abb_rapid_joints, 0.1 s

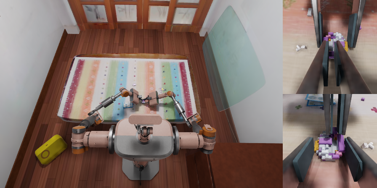R joints 135 -83 -127 -48 85 72 -84, 485 -17 18, -4 82 -57, 100 5 0, 39. L joints -121 -87 146 -82 -49 66 36, 491 10 36, 2 -61 -79, -100 -5 1, 6. Camera -184 26 1425, 48 -1 -88, 1 -100 2
T_ROB_R: MoveAbsJ [134.7,-83.0,-127.0,-48.2,84.9,71.7,-83.7], vmax, fine, tool0;
T_ROB_R: g_MoveTo 39.2;
T_ROB_L: MoveAbsJ [-120.8,-86.6,145.5,-81.6,-48.5,65.6,36.3], vmax, fine, tool0;
T_ROB_L: g_MoveTo 6.0;

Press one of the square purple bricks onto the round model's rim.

T_ROB_R: g_MoveTo 32.4;
T_ROB_L: MoveAbsJ [-120.5,-86.5,145.6,-82.0,-48.0,65.5,35.9], vmax, fine, tool0;
T_ROB_L: g_MoveTo 1.2;
